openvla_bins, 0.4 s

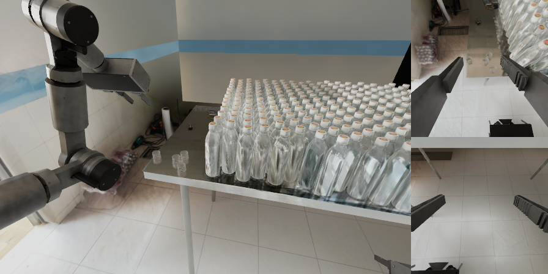R 504 327 503, 19 24 95, 97 12 -23, 92. L -203 -110 599, 16 28 95, 97 11 -20, 51. Base. Head 14 30. Camera 535, -1 -87 -50

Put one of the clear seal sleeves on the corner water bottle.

128 128 128 128 128 128 255 128 128 128 128 128 128 139 144 130 123 128 128
